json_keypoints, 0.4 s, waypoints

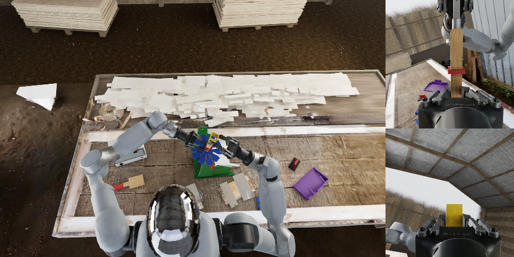R 361 -153 611, 33 85 42, 85 -46 25, 32. L 422 -150 405, -38 -88 -29, -86 45 -25, 22. Camera -109 -34 1412, 54 -3 -84, -4 -100 2
{"right": {"points": [321.3, -255.0, 561.6, 339.3, -141.6, 604.8, 383.4, -165.4, 618.0]}, "left": {"points": [467.8, -44.7, 439.3, 404.5, -140.8, 399.4, 440.5, -159.7, 409.8]}}

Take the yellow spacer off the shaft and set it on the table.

{"right": {"points": [320.4, -254.3, 561.7, 351.8, -148.0, 608.8, 368.9, -157.2, 613.9]}, "left": {"points": [507.6, -56.0, 423.8, 460.6, -160.5, 386.6, 478.3, -168.3, 391.6]}}
